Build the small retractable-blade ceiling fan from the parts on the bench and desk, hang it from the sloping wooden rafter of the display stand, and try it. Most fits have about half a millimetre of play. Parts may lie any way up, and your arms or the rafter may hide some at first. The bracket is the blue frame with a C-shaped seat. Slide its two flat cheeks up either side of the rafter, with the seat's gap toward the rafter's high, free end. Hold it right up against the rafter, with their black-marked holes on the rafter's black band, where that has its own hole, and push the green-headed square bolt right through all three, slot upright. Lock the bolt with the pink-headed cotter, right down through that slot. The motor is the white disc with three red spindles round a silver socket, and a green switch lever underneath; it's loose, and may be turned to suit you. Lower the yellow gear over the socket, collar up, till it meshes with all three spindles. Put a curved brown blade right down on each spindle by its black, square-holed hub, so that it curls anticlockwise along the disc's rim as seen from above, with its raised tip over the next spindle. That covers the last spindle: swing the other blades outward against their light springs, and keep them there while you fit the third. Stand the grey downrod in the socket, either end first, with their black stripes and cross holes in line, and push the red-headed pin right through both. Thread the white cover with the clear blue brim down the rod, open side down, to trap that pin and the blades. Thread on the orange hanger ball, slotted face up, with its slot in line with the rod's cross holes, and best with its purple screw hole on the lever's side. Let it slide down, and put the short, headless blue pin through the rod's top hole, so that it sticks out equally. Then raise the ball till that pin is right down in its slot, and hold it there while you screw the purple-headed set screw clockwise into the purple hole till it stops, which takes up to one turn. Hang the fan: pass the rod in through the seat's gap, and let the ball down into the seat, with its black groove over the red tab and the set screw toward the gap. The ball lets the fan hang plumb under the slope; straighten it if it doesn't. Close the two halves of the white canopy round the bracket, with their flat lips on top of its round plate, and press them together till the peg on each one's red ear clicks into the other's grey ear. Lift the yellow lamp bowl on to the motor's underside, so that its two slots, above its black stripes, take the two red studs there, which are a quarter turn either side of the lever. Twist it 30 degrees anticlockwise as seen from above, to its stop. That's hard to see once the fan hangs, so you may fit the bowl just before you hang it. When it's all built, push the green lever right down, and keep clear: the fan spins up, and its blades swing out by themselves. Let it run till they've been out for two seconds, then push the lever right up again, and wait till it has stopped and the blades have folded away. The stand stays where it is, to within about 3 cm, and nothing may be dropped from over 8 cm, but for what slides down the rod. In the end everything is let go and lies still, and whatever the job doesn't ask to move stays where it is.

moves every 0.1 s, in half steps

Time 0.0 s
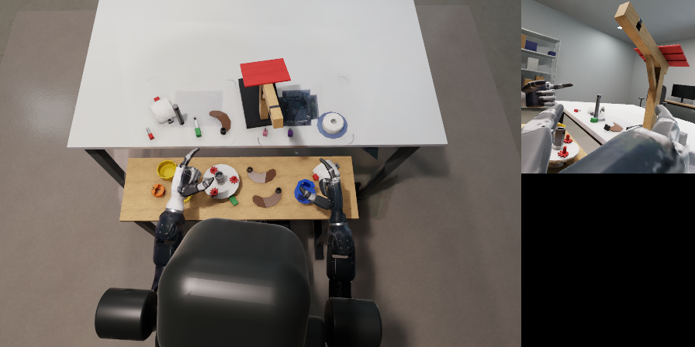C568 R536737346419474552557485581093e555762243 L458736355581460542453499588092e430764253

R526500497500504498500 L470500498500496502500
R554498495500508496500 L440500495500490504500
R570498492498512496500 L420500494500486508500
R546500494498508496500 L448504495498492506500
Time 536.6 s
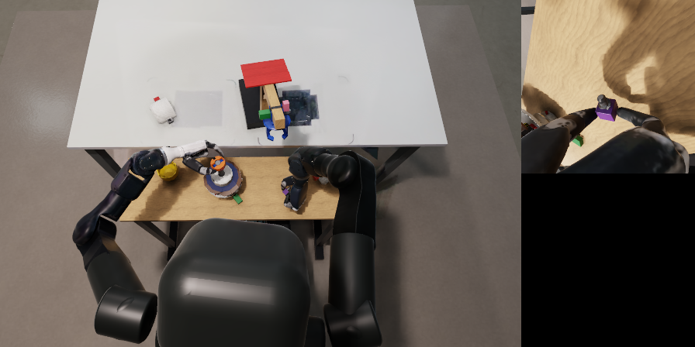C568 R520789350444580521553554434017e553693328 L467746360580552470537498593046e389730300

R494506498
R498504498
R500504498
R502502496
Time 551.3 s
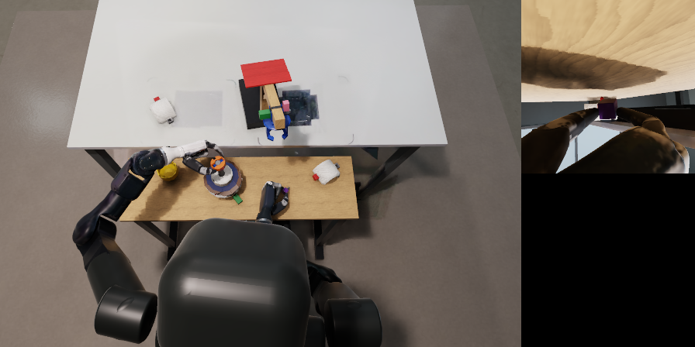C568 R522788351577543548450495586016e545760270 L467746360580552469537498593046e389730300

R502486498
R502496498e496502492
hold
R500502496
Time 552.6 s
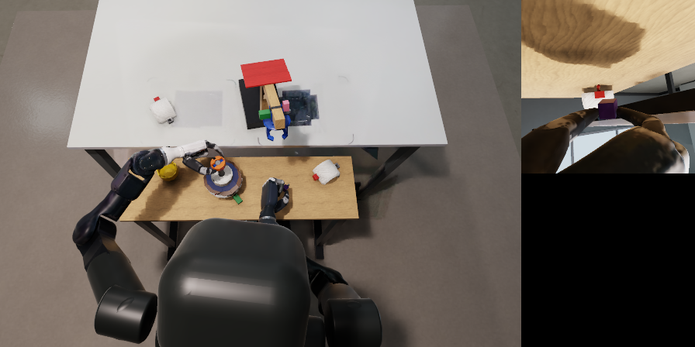C568 R522778350568553551447487584016e550760268 L467746360580552469537498593046e389730300

R522440491506492534490e541502472
R518444491506490534490e532502468
R511454485504492534490
R507456486504492534490
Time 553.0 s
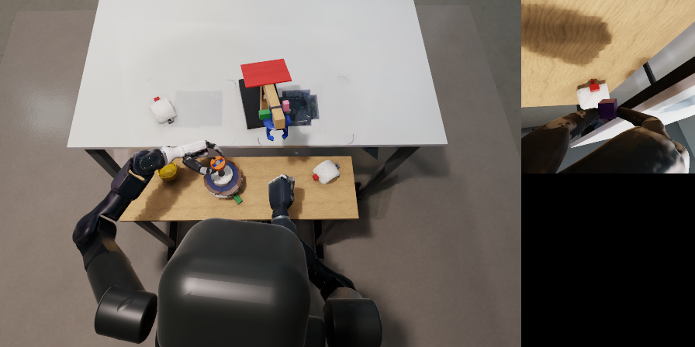C568 R523767349550566556447472580016e557760264 L467746360580552469537498593046e389730300

R503456488504490534490
R503456490506490534490
R501458490506492536490
R499462490504492536490e509502474
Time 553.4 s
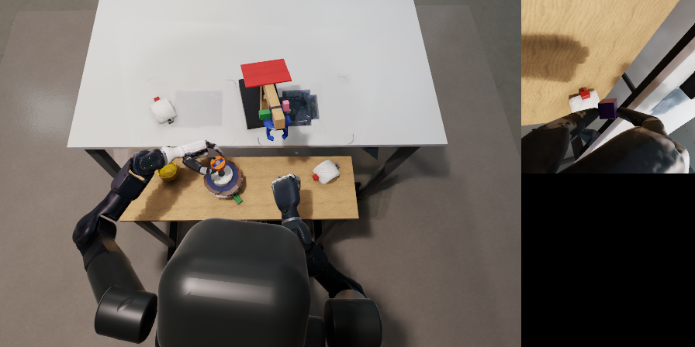C568 R522759347527574561450456575016e561759261 L467746360580552469537498593046e389730300

R495466490504492536490e498506470
R489472487504492536490
R481476487504490536490
R483474489504492536490
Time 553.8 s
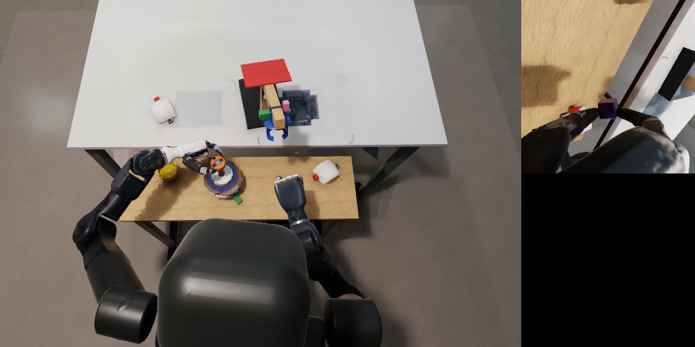C568 R518752345503576565458442570016e562760256 L467746360580552469537498593046e389730300

R483476491504492534490e482508471
R481478491504492534490e474508467
R473486487502492538490
R465488488502490538490
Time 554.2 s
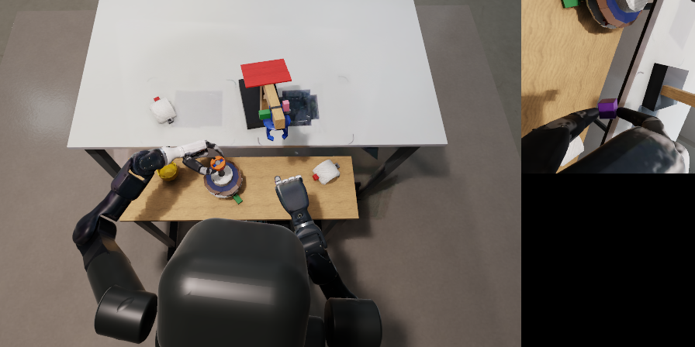C568 R513748343480572567468431565016e559761251 L467746360580552469537498593046e389730300

R470490492502490536490
R470492494500492536490e465508476
R466494496500492536490e457508474
R456496494502490538490
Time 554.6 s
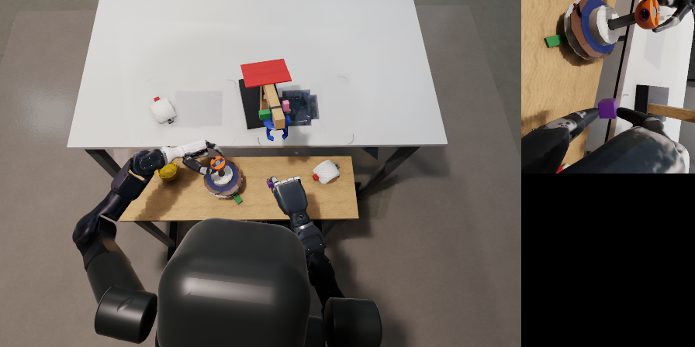C568 R506745342458562566482423561016e554762247 L467746360580552469537498593046e389730300

R454500494502490538490
R454504494500490536490
R448506497500490536490
R442506497500490536490
